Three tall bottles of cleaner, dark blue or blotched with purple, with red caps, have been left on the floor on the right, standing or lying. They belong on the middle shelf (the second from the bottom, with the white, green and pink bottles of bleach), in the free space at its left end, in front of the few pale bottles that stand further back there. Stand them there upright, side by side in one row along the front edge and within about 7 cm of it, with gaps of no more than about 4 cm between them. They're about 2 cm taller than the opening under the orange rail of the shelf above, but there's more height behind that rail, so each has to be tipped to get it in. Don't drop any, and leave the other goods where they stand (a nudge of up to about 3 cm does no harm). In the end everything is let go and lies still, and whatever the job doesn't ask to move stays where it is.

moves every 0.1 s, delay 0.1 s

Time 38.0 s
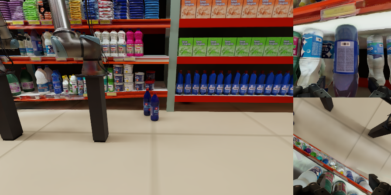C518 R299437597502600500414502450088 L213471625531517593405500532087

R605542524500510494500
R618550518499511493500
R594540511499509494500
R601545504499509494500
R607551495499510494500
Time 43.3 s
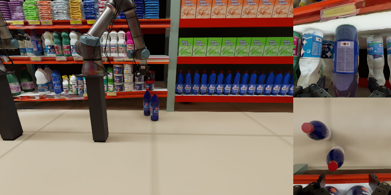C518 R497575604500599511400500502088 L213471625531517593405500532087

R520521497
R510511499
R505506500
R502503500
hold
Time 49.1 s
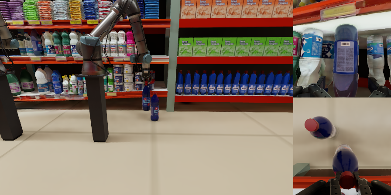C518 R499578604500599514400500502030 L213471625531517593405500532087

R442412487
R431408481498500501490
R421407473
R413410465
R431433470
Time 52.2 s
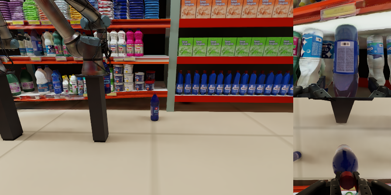C518 R415519560498600509400498500030 L213471625531517593405500532087

R465423572500487499490
R451417580501486499490
R457435564501489499490
R444433567501488499490
R428431569501488500490
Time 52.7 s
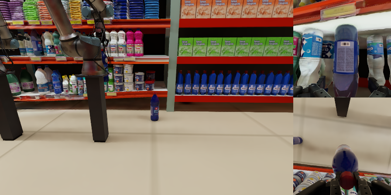C518 R405497579498600509401499487030 L213471625531517593405500532087

R407425573501486500490
R421440558501489500490
R404438556501487500490
R389439550502487500490
R408452538501489500490
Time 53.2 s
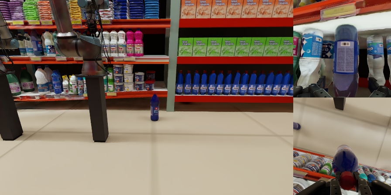C518 R381478598497600509403500475030 L213471625531517593405500532087

R391449533502488500490
R377450525502488500490
R400461517501490500490
R385459510501489500490
R378461500501489500490
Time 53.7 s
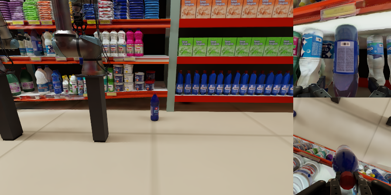C518 R349463607496599511407500463030 L213471625531517593405500532087

R402470498501491500490
R394470490502491501490
R394472483502491501490
R392474476502491501490
R397476473501491501490
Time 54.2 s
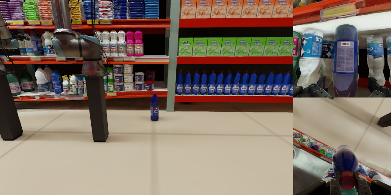C518 R317453605495599511411500454030 L213471625531517593405500532087

R412481473501493501490
R434486478500494501490
R457491485500496501490
R475495491
R487497496
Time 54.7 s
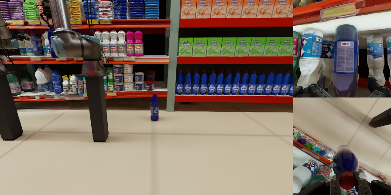C518 R293448598493599511415500448030 L213471625531517593405500532087

R493499498
R497499500
R498499501
hold
hold
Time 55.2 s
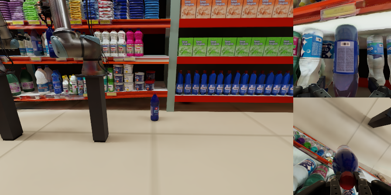C518 R291447597492599511415500447030 L213471625531517593405500532087

L518502497500504500500
L563508485500515500500
L621515463500531500500
L613514464500529500500
L646518437500540500500
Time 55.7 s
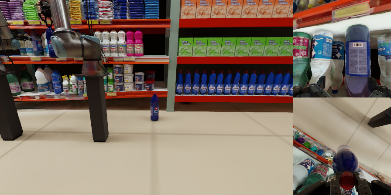C518 R290447597492599511415499447030 L226473623541517590409500542087

L611514447500531500500
L627515422500539500500
L594511437500530500500
L597510422500533500500
L580508428500529500500
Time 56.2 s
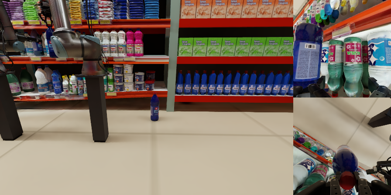C518 R290447597492599511415499447030 L263477605570517569430500571087

L558506444500522500500
L537504462500514500500
L520502479500508500500
L510502490500504500500
L505501495
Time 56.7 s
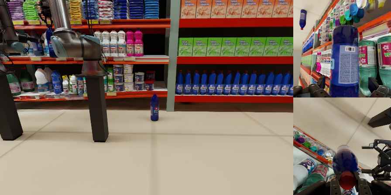C518 R290447597492599511415499447030 L280478591583517553446500584087

L502501498
hold
hold
hold
hold
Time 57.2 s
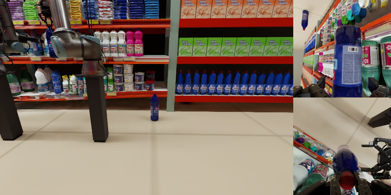C518 R290447597492599511415499447030 L281479590584517552448500585087

L504501504
L508502508
L512503511
L516504513
L517504513
L518504513
L519504513
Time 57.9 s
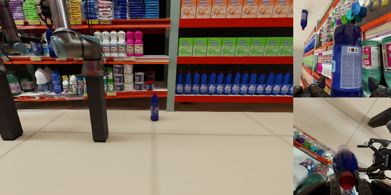C518 R291447597492599511415499447030 L284480593584517552447500585087

L519503513
L520503512
L520503512
L520503512
L520503512
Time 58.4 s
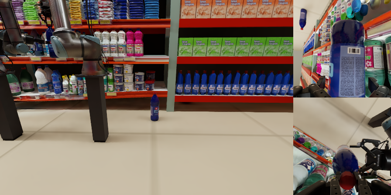C518 R291447597492599511415499447030 L290481596584517552447500585087

L516503510
L513502508
L509501506501500500460
L507501504501500500460
L504500503501500500460
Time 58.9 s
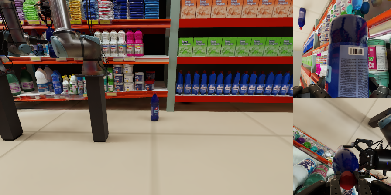C518 R291447597492599511415499447030 L294482599584517552447500585087

L503500502
L502500501500500500460
L501500501500500500460
L501500500500500500460
hold
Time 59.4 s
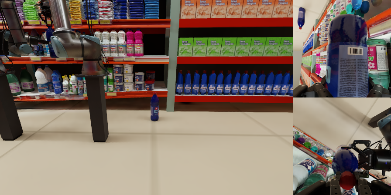C518 R291447597492599511415500447030 L295482600584517552447499585077

R500500500500500500540
R500499499500500500540
R500499499500500500540
R500499499500500500540
R500496499500500500540
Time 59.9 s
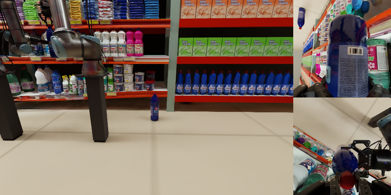C518 R291447597492599512415499447040 L295482600584517552447499585077

R500495498500500499540
R500491497500500499525
R500488497500500499518
R500489497500500499517
R500489498500500499509 L497497499
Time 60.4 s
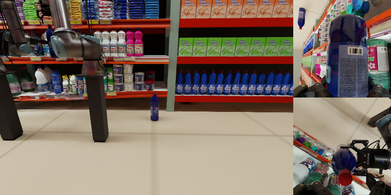C518 R290444596492599512415500447084 L295482600584517552447499585077

R501490498 L496496499
R501490498 L494495498
R501492498 L494495498
R500490498 L492494496
R500487497 L489492495
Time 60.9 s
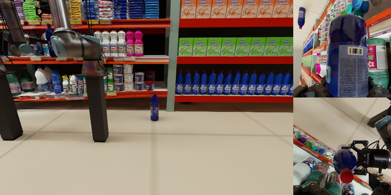C518 R290440595492599512415500447088 L294481599584517552447499585077

R500485496 L487490494
R500483496 L485489493
R500488497 L488491494
R500493498 L492494496
R500498500 L496497498
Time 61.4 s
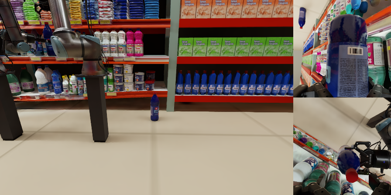C518 R290435594492599512415500447088 L290478597584517552447499585077

R500501500 L498499499
R500502501
R500503501
R500503501
R500503500
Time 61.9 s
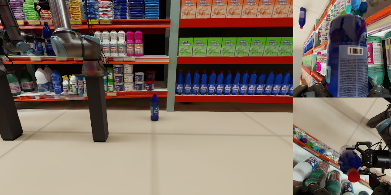C518 R290434594492599512415500447088 L290478597584517552447499585077

R500502500
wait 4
L490501505499497501490
L461504516498489503490
L421509528495478507490
L381514532492468510490
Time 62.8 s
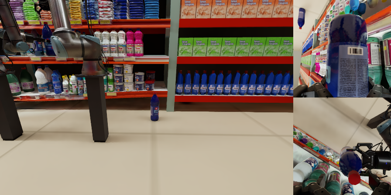C518 R290435594493599512415500447088 L287478598582518554445500583077

L395513526493472508490
L379516518491469509490
L381516508491470508490
L395515502491473507490
L423511498494481505490
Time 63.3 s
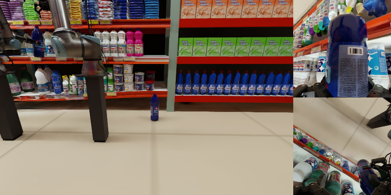C518 R290435594493599512415500447088 L253482605560530574422500563077

L452507497496488503490
L474503497498494502490
L487501498499497501490
L494500499
L497500499
